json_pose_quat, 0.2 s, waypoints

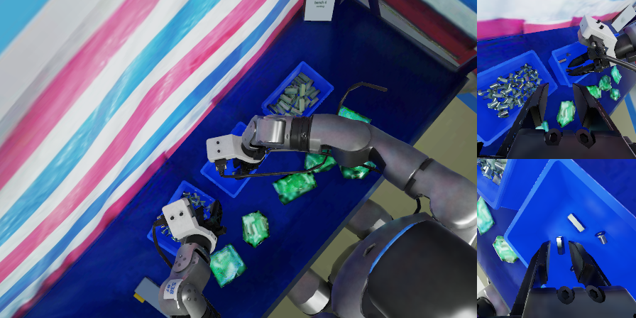R 307 27 19, -4 48 -88, 73 -59 -35, 28. L 290 126 107, 37 -56 -74, -38 -82 43, 36. Camera 236 95 890, 10 -10 -99, -72 -70 0
{"right": {"position": [0.307, 0.027, 0.019], "rotation": [0.235, -0.887, -0.389, -0.081], "gripper": 0.028}, "left": {"position": [0.290, 0.126, 0.107], "rotation": [0.268, 0.923, -0.135, 0.241], "gripper": 0.036}}

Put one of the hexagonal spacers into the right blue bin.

{"right": {"position": [0.305, 0.023, 0.013], "rotation": [0.229, -0.889, -0.389, -0.077], "gripper": 0.000}}
